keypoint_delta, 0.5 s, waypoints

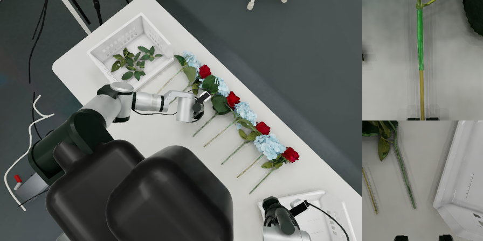R 363 837 -192, 30 94 16, 48 0 -88, 23. L 72 1020 253, 24 95 20, 64 0 -76, 3. Camera 1056, 0 98 18, 100 0 0

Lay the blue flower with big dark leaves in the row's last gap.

R500500500497500504502500496 L500508498498500502504500496
